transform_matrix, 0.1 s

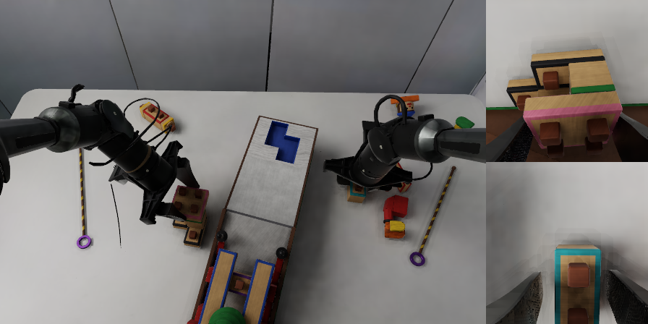R 372 -233 28, 25 -4 -97, -17 -99 0, 51. L 300 119 72, -8 -48 -87, 99 -17 1, 63. Camera -35 5 665, 58 1 -81, 1 -100 0
right matrix: 0.953 -0.165 0.254 0.372 -0.160 -0.986 -0.040 -0.233 0.257 -0.003 -0.966 0.028; gripper: 0.051
left matrix: 0.150 0.986 -0.077 0.300 0.861 -0.168 -0.479 0.119 -0.485 0.006 -0.874 0.072; gripper: 0.063

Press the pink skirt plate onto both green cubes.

right matrix: 0.954 -0.165 0.249 0.370 -0.161 -0.986 -0.039 -0.233 0.252 -0.003 -0.968 0.026; gripper: 0.050
left matrix: 0.143 0.987 -0.080 0.299 0.864 -0.163 -0.476 0.120 -0.483 -0.001 -0.876 0.065; gripper: 0.050
